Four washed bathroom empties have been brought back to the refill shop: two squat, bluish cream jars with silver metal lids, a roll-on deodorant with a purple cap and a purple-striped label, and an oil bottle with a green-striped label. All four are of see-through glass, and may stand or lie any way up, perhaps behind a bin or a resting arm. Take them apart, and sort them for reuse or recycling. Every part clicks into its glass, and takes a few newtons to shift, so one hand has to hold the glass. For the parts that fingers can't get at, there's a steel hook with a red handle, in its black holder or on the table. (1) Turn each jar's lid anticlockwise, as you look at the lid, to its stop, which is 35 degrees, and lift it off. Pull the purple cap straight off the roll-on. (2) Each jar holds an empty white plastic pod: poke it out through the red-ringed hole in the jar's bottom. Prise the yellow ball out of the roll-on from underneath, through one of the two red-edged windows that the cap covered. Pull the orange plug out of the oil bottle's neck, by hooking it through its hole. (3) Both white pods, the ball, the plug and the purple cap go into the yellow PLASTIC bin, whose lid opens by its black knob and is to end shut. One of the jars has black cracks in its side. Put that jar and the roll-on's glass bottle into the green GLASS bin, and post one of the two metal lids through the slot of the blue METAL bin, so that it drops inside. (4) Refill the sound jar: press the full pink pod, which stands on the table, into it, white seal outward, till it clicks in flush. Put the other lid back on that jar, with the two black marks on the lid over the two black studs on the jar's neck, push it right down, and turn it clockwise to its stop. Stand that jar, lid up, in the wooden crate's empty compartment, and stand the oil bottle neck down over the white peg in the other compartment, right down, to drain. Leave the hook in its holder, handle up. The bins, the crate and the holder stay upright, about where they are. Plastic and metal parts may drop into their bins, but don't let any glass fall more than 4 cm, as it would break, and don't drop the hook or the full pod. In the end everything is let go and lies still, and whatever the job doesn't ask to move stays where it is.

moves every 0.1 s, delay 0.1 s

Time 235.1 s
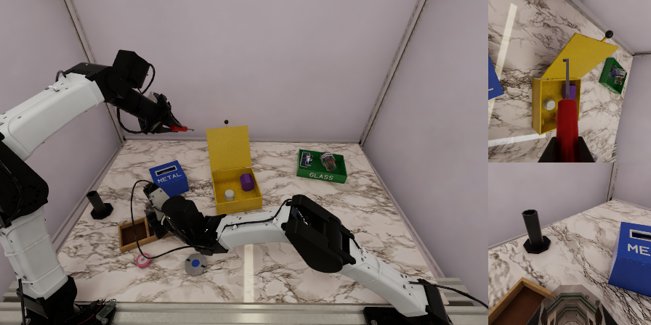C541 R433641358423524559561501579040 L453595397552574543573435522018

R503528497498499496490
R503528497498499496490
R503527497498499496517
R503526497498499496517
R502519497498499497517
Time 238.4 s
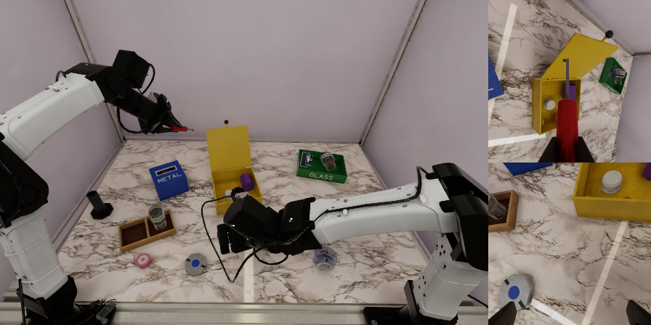C541 R501637336462576552591521536093 L453595397553574543573435522018

R561493494485514493500
R561493493484514493500
R559494493485513493500
R561496491484513493500
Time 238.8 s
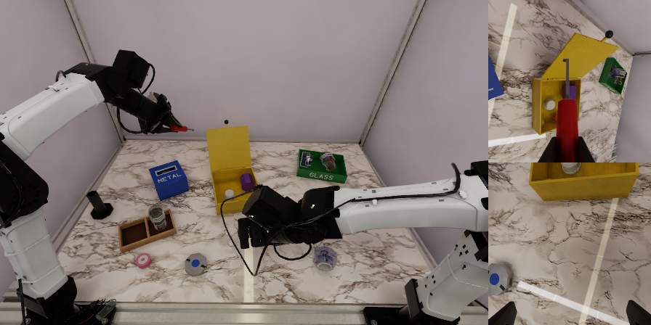C541 R515636335470584545595521523093 L453595397553574543573435522018

R562496490484513492500
R559497490485513492500
R559497490484513492500
R561499488483513492500
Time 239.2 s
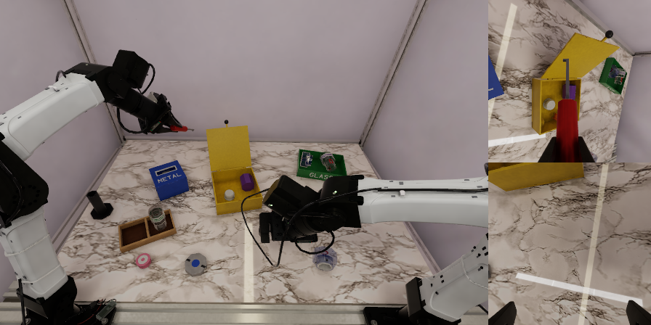C541 R527635334478590537597519511093 L453595397553574543573435522018

R557499488484512492500
R558500487483513492500
R556501485483513492500
R552503486484511492500
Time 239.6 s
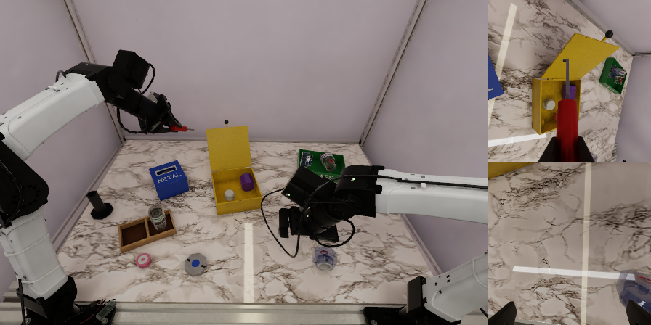C541 R542635333487596525599515495093 L453595397553574543573435522018

R548505485485511492500
R541505485486509493500
R537505486487509493500
R533504487488508494500
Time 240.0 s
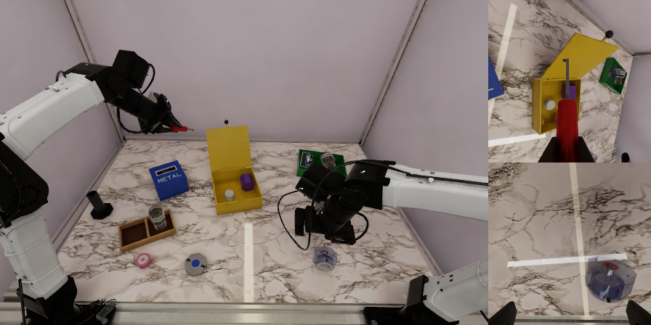C541 R550638332492599515599510486093 L453595397553574543573435522018

R526501489491506495500
R522503489492505495500
R519504490492504495500
R518506490492504495500
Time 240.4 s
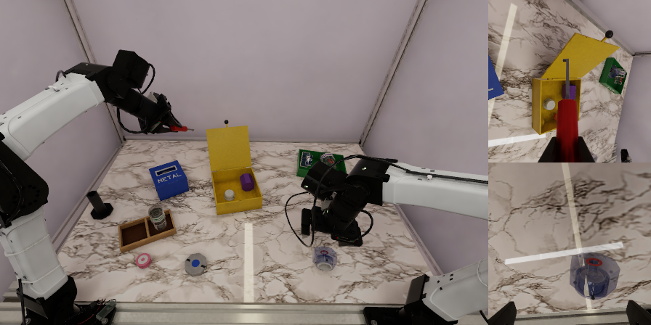C541 R554639331494599509598508481093 L453595397553574543573435522018

R518507491492505495500
R518509490492504494500
R518510491491504494500
R516507491493504494500
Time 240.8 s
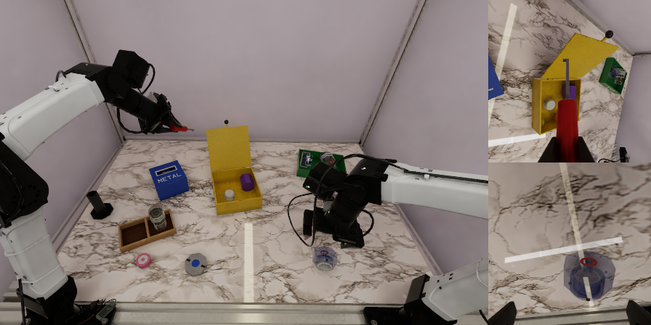C541 R556641330495600505597506477093 L453595397553574543573435522018

R514504492494503495500
R513501492495502495500
R512500492496502495500
R512500492496502495500
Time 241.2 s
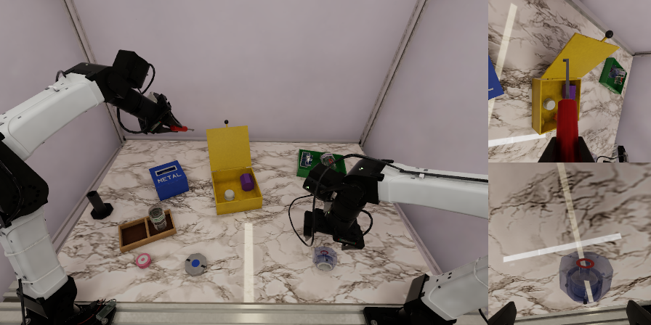C541 R556642330496600504597505477093 L453595397553574543573435522018

R512500493496502495500
R511500494497502496500
R509500495498502497500
R505500497
R503500499
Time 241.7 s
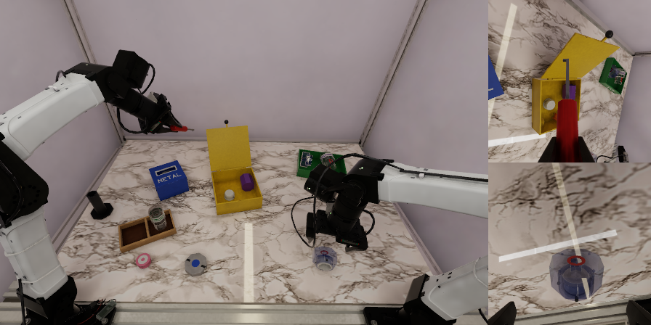C541 R558642329499600500597501475093 L453595397553574543573435522018

hold
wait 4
R499499501
R497506504502499501500
R495513506503498503500
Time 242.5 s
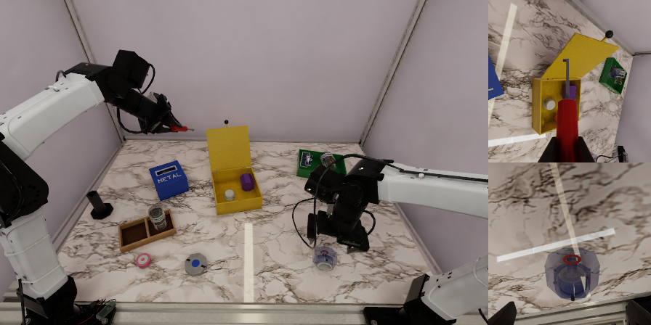C541 R559642328500600500597500475093 L453595397553574543573435522018

R494521506503498503500
R493525507503498503500
R491526508504499503500
R491527509503499503500
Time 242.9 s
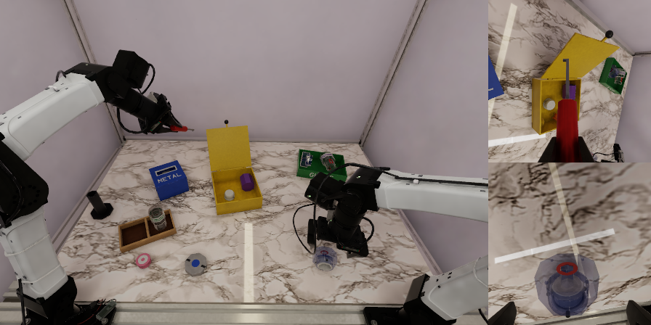C541 R560649328500600500597500474093 L453595397553574543573435522018

R494529505501498501500
R497529502500498500500
R497521502
R496512504
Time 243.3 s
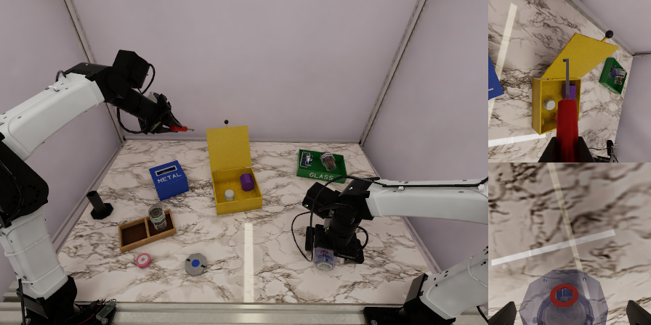C541 R561657327502600499597498474093 L453595397553574543573435522018

R493504506502498502500
R494502505
R495502504
R496502503
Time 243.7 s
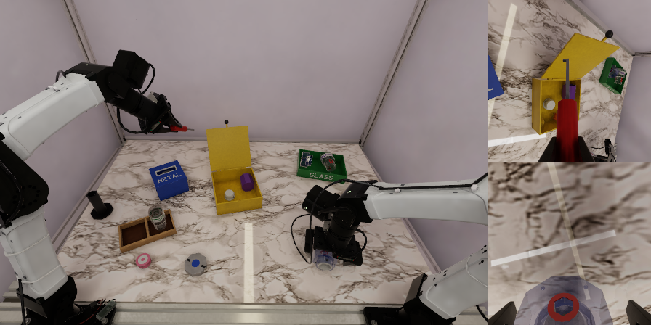C541 R560658327500600500597500474093 L453595397553574543573435522018

R496502503500499501460
R497502502500499500460
R498500501500499500460
R499500500500499500460
